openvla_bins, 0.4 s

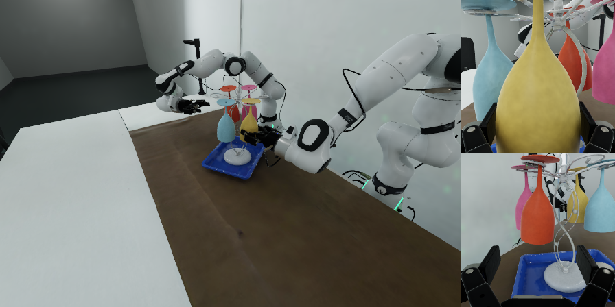R -138 -253 1045, 89 16 -43, -44 58 -69, 87. L 75 -109 830, -70 -44 56, 71 -36 61, 80. Camera 616, -1 -81 -58

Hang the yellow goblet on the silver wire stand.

128 128 128 128 128 128 255 128 128 128 128 128 128 115
